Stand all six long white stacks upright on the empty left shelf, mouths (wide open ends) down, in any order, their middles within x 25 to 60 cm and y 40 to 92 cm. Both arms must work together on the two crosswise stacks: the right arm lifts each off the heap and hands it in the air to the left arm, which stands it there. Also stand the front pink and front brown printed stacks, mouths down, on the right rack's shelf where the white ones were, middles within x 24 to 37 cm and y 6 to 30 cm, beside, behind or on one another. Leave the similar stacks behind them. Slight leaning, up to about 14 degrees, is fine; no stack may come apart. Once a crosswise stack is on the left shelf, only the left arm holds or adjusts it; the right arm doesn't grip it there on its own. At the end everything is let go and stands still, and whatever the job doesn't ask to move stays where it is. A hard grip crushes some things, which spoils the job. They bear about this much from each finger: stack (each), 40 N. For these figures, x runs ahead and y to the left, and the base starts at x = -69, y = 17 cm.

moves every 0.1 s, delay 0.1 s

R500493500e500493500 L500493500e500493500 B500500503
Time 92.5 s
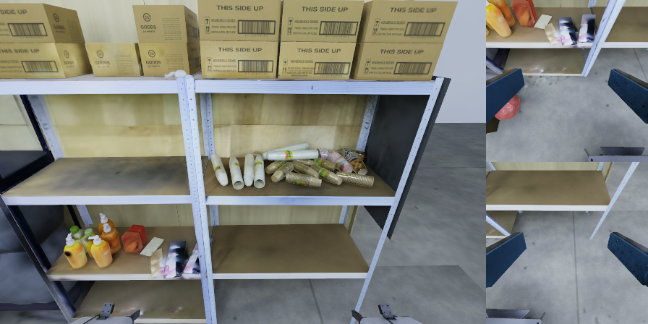C526 R606692368499567574600499501094e609638239 L399694368501568573600499500094e394639240 E500526

R498484502e498486501 L500486500e500486500
R498480502e498482501 L500482500e500482500
R498481502e499482501 L500482500e500482500
R498481502e499482501 L500482500e500482500
R499480502e499482501 L500482500e500482500
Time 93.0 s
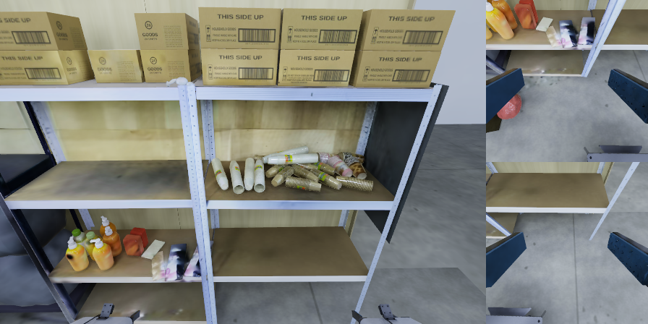C525 R603695368501567574600499500094e604641240 L397696372502568573600499498094e390641244 E500526

R499481501e499483500 L500482500e500482500
R498481501e499483500 L501482500e500482500
R498481501e499482501 L500482500e500482500
R499481502e499482501 L500482501e500482500
R499481502e499482501 L500482500e500482500
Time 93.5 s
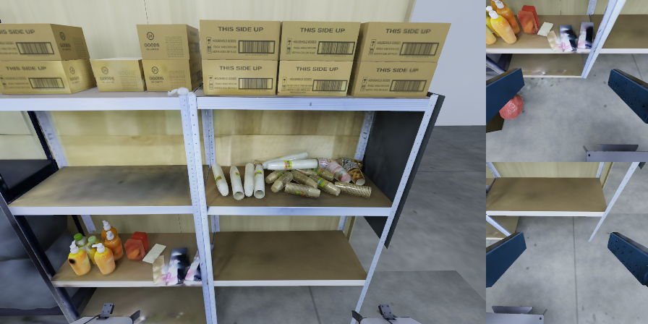C526 R605697368500567574600499501094e608644239 L399699368501568573600499500094e393644240 E500526

R499480501e499482500 L500482500e500482500
R498480501e499482500 L500482500e500482500
R499481501e499482501 L500482500e500482500
R499486501e499487501 L500487500e500487500
R498493502e499494501 L500494500e500494500
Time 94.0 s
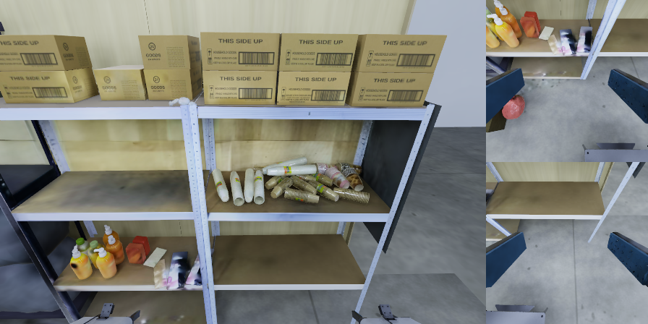C527 R602703366500567574600499501094e605650237 L396704368501568573600499499094e390650240 E500526

R498498502e499498501 Le500498500
R499498502e499498501 Le500498500
R499498501e498498500 Le501498500
R499498501e498498500 Le501498500
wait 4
R497497492502499500482 L504491502503501500482
R493494483504499500482 L508483503506503499482
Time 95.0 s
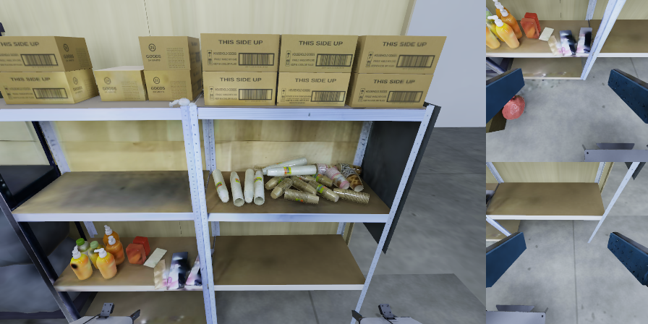C526 R605698365499567574600499501090e609644234 L399699366501568574600499500090e394645238 E500526

R488491469507498501490 L514472504510504499491
R485488459510497501500 L519464505512505498500
R482487447512496501500 L524455507516507498500
R478484441514495502500 L527447508519509498500
R477483438514495502500 L528445508519509498500
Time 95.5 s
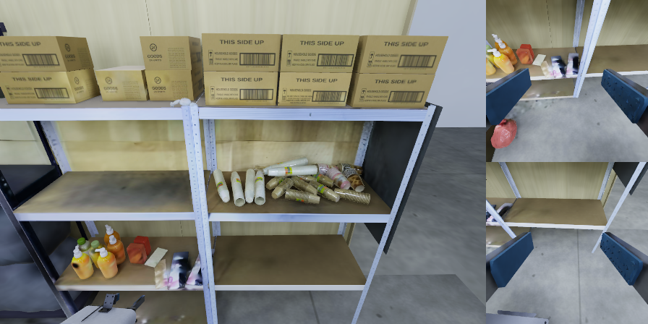C526 R596690342493549587600500508077e613639208 L411678370513545588599497487079e394645231 E500526

R478483438514495501500 L528445508519508497500
R480485445512496501500 L525452507517507497500
R483487452510496501500 L521459505515506498500
R488490465508497501500 L516469504511505499500
R491494475506498501500 L511478503507503499500
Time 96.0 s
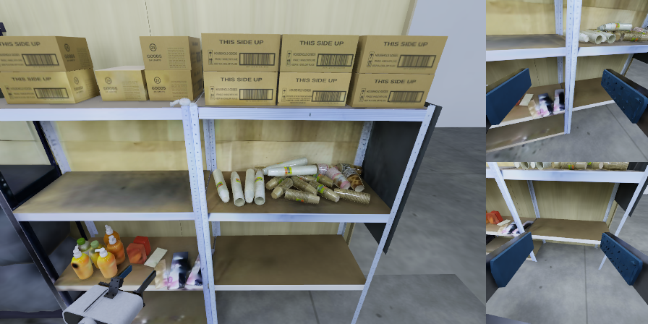C526 R586682318486531594599500515077e622626187 L422655373525519595597498475079e393645228 E500526

R496496488503499500500e508494498 L505489502503502500500
R499499497e506498501 L502497500
hold
hold
hold
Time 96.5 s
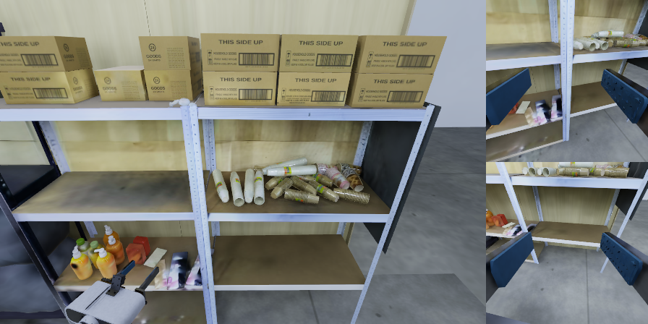C526 R584681313484527595599499516077e625624185 L424652373527515595596499473079e393645229 E500526

B504497500
B508494500
B512491500
B515489500
B516489500
B516489500
B516489500
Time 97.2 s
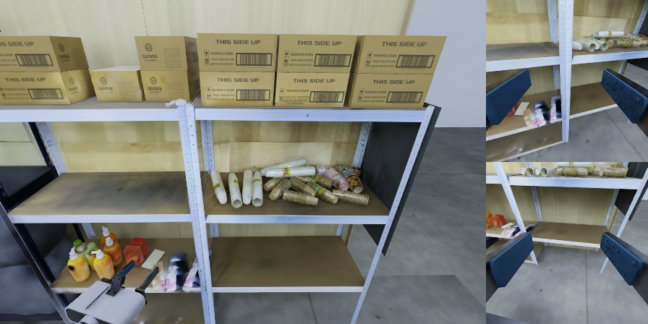C527 R583686316484527595599499517077e624629188 L423657375527515595596499473079e392650230 E500526

B515489500
B515489500
B515489500
B516489500
B516489500
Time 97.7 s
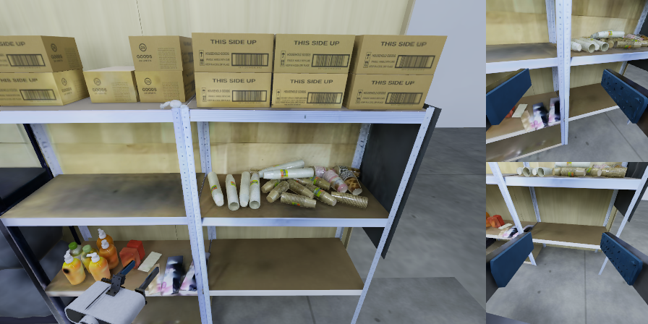C527 R585684314486527595599499515077e623626185 L425655376528515595596499472079e392648232 E500526

B516489500
B516489500
B516489500
B516488500
B516488500
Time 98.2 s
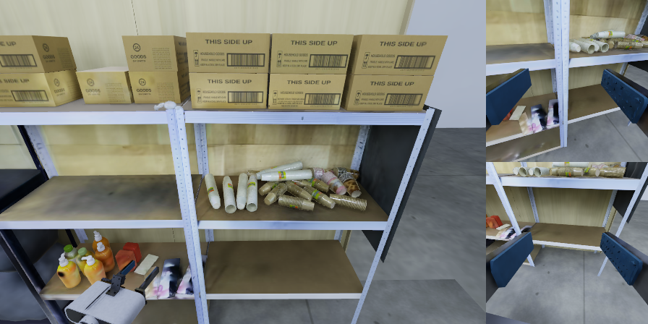C527 R581682314485527595599499516077e621624186 L422652375527515595596499472079e389645230 E500526

B515488500
B515489500
B515489500
B516489500
B516489500
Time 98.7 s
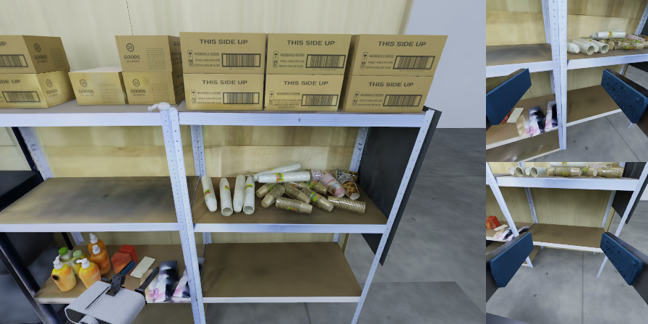C526 R580679312485527595599499516077e619621183 L420649372527515595596499472079e388642228 E500526

B516489500
B516489500
B516489500
B516489500
B516489500
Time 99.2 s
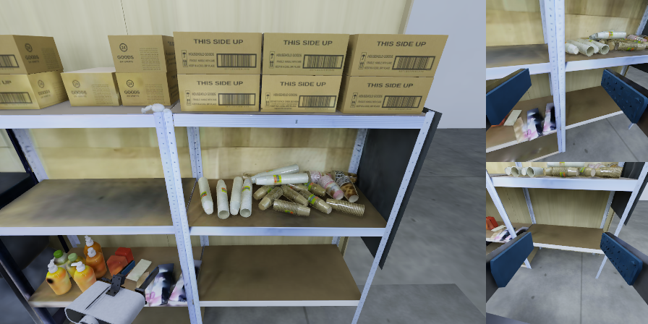C526 R582682313486527595599499514077e620624184 L424653376529515594596499471079e389646232 E500526

B515489500
B515489500
B515489500
B516489500
B516488501
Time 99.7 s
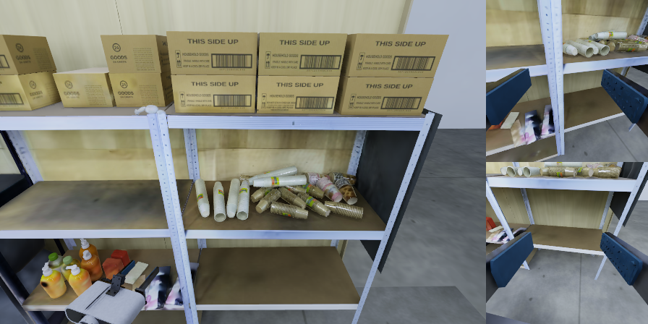C527 R580682314485527595599499516077e620624185 L420653374527515595596499472079e388646230 E500526

B516488500
B516488500
B516489500
B516489500
B515489500
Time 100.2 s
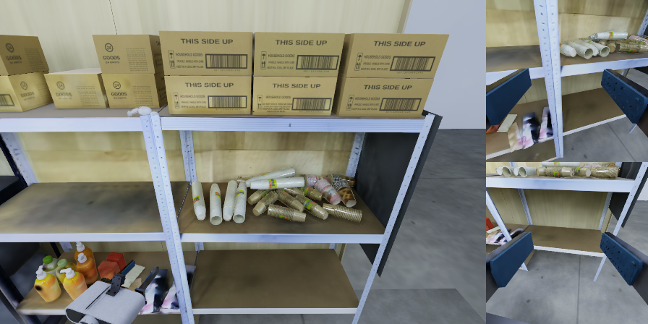C526 R579678314485527595599499516077e618620185 L420649375528515595596499472079e387642231 E500526

B515489500
B515489500
B516489500
B516489500
B516489500
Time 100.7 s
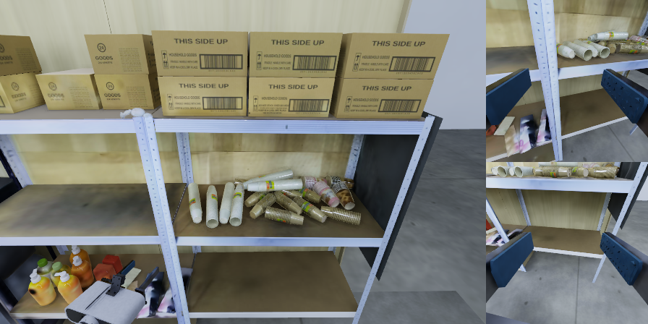C527 R585683314485527595599499515077e623625185 L425654376528515595596499472079e392647232 E500526

B516489500
B516489501
B516489500
B516488500
B515488500
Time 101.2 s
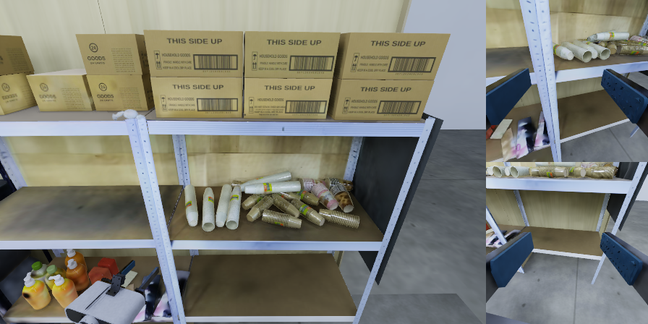C526 R584679315485527595599499516077e624621186 L425650376528515595596499472079e392643231 E500526

B515488500
B515489500
B516489500
B516489500
B516489500
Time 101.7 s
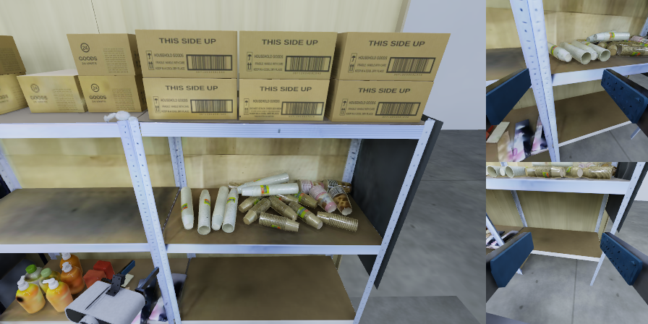C527 R584682315485527595599499516077e623624187 L424653376528515595596499472079e391645232 E500526

B516489500
B516489500
B516489501
B516489500
B515489500
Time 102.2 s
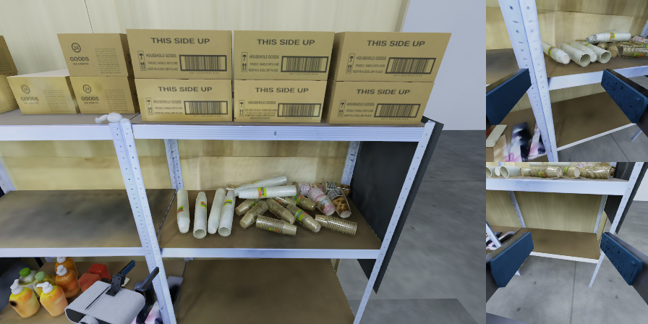C526 R584681313486527595599499515077e622623184 L425651376529515595596499471079e391644231 E500526

B515489500
B515489500
B516489500
B516489500
B516488500
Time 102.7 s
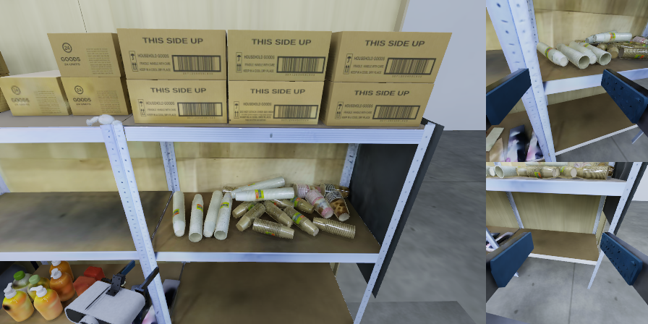C527 R588683314486527595599499515077e626626185 L429654377529515595596499471079e395647233 E500526

B516488500
B516488501
B516489500
B516489500
B515489500
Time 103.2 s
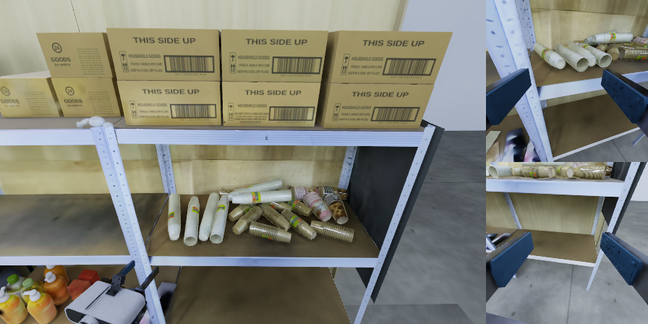C527 R585683314485527595599499516077e625625185 L426654375527515595596499472079e393647230 E500526

B515489500
B515489500
B516489500
B516489500
B516489500
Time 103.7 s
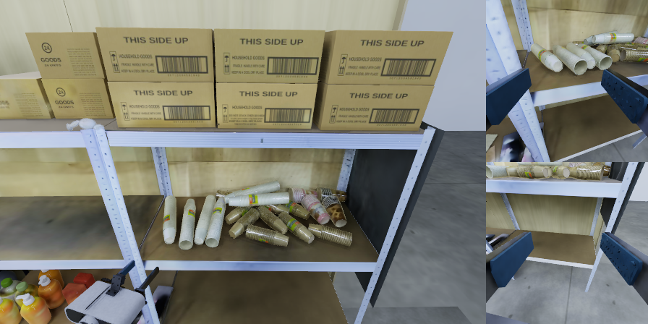C526 R586684315485527595599499516077e625626186 L426654376528515595596499472079e393647232 E500526

B516489500
B516489500
B516489501
B515489501
B515489500
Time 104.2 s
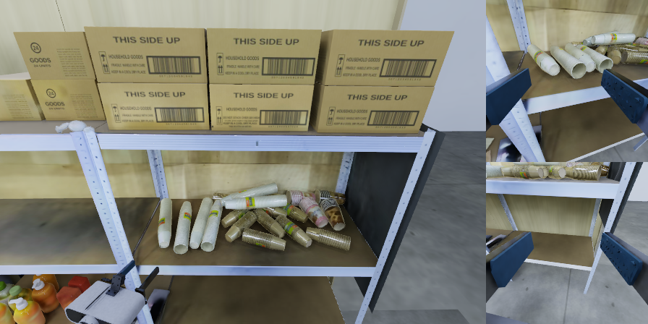C526 R585687317485527595599499516077e625629188 L426657378527515595596499472079e393650233 E500526

B515488500
B516488500
B516488500
B516489500
B516489500
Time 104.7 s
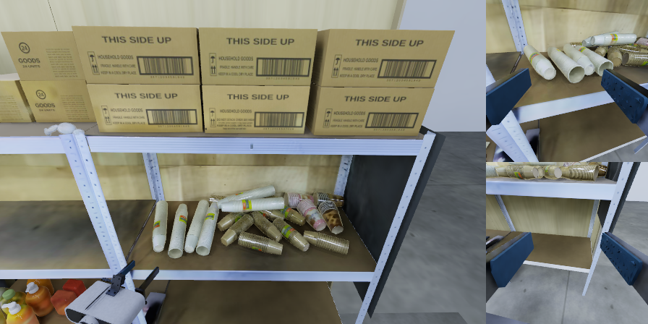C526 R584682315485527595599499516077e624624187 L424652376527515595596499472079e392645231 E500526

B516489500
B516489500
B516489500
B515489500
B515489500
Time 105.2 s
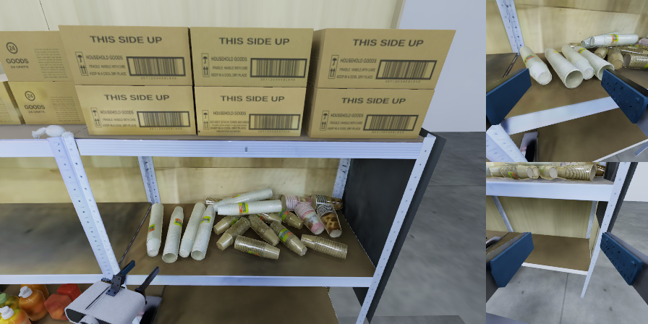C526 R584682315484527595599499517077e625624187 L424653375527515595596499473079e393645230 E500526

B515489500
B516489500
B516489500
B516489500
B516489500
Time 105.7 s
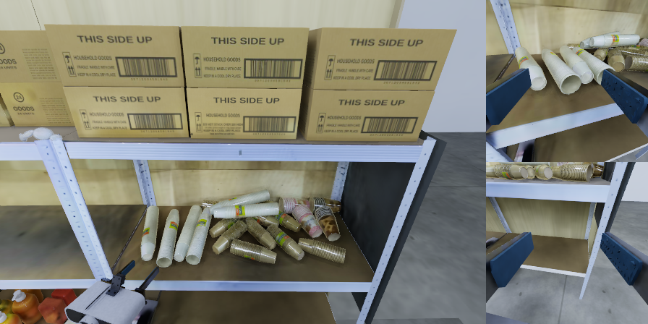C526 R585681316485527595599499516077e625624188 L425652377527515595596499473079e393645232 E500526

B516489500
B516488500
B515488501
B515488500
B515489500
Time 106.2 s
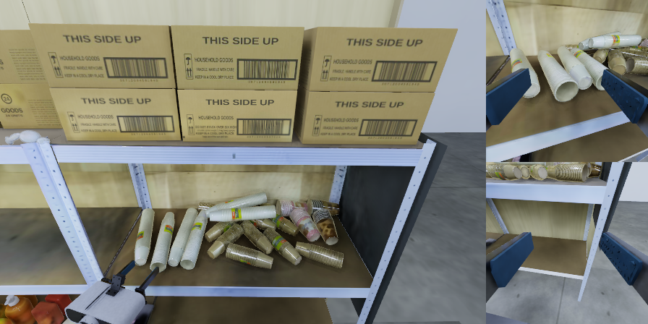C527 R581688313485527595599499516077e621630185 L422658374527515595596499473079e389651229 E500526

B516489500
B516489500
B516489500
B516489500
B516489500
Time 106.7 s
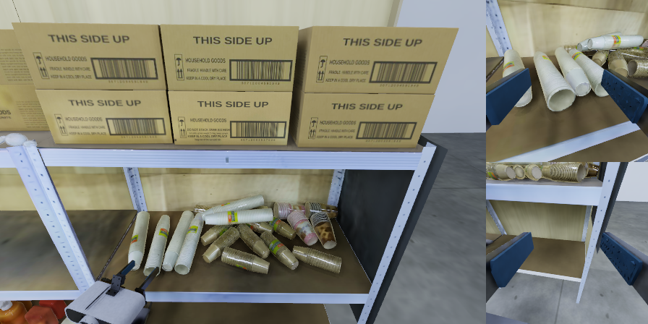C527 R585684309485527595599499516077e624627181 L425655371528515595596499472079e393648226 E500526

B516489501
B516489500
B515489500
B515489500
B515489500
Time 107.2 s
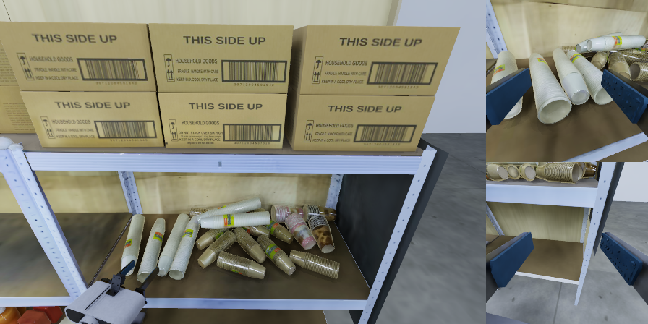C527 R585684315484527595599499517077e626626187 L425654375527515595596499473079e393647230 E500526

B512491500
B508494500
B504497500
hold
hold
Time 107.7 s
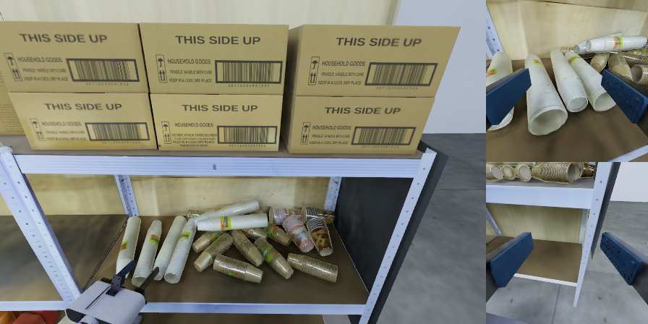C527 R584685315485527595599499516077e623627186 L424656376527515595596499472079e391649231 E502528

hold
E586564
E586564
E543525
E508501
hold
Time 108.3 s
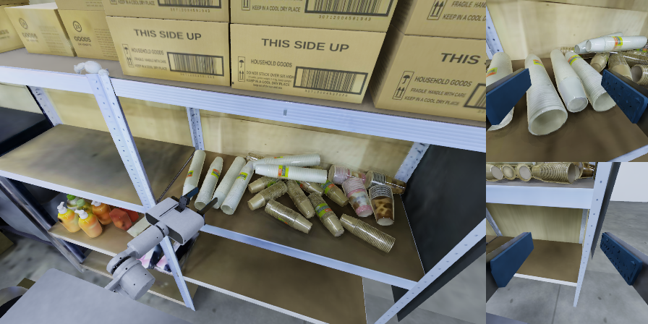C538 R603677287513527595599499487077e604619152 L468648391554515583584499446079e395641263 E517539

hold
L500502507498499500500
L501504514496499501500
L502503521493498502500
L502503525491498503500
L501502528488496504500
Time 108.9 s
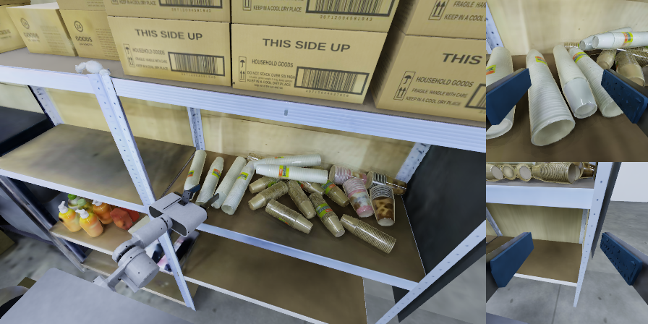C538 R604677286513527595599499486077e604619152 L469649398552523582585497447079e397640271 E517539

L499501530486495505500
L499499528485494506500e508490554
L498499526484493507500e512486555
L495498525484492508500
L494496523484491508500
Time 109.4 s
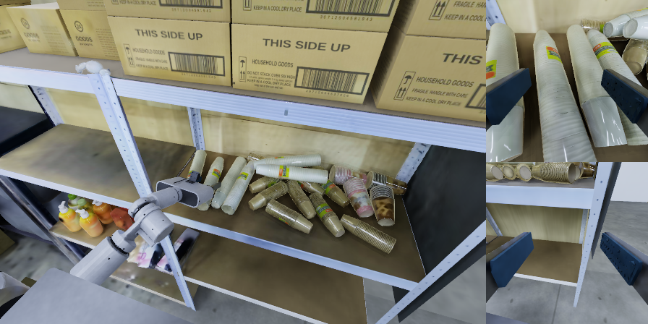C538 R604677286513527595599499486077e604619152 L468651412538551577591494459079e402635297 E517539

L490495521482490509500
L486494520480489509500
L479493517480487508500
L472494514481486507500
L472498510484488504500
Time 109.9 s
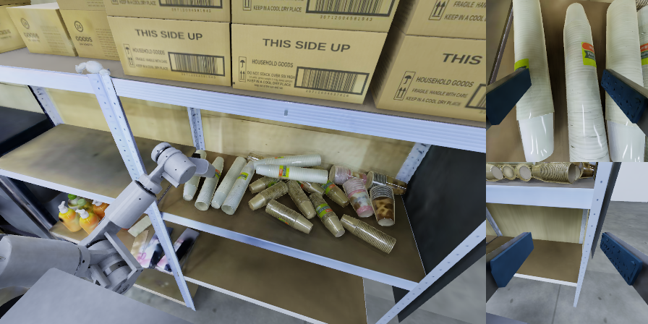C538 R604677286513527595599499486077e604619152 L457651422510582556599500483079e417618325 E517539

L474500507487490502500
L479502503490492501500
L484501501493494501500
L492500501497498501500
hold
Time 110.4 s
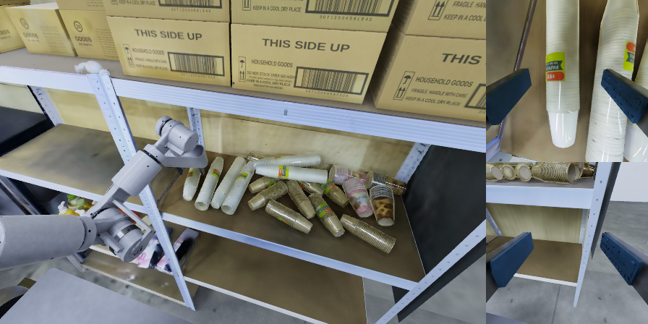C538 R604677286513527595599499486077e604619152 L449652424502591542600500495079e420606335 E517539

hold
hold
L500502507497499500495
L499505515495499499495
L499510518495499499489
L499517517494499500489
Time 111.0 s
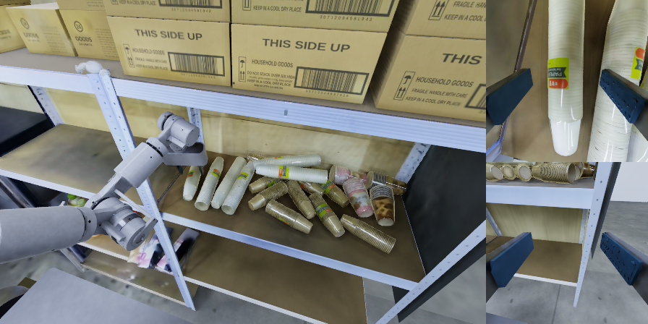C538 R604677286513527595599499486077e604619152 L448654427502593537600500496073e421602338 E517539

L500517511496500500490
L501513506499500500493
L500512503
L500511501
L500508500
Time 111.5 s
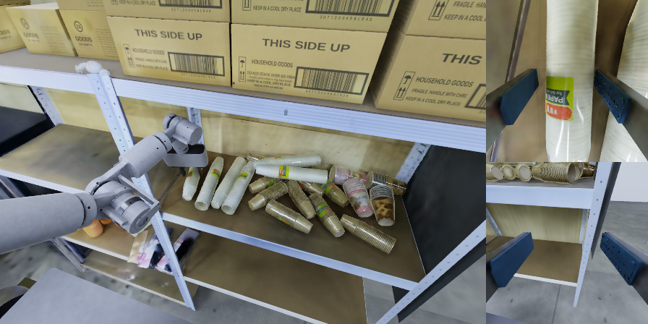C538 R604677286513527595599499486077e604619152 L447662432501594533600500497062e423594342 E517539

L500506500
L500503500
hold
hold
hold
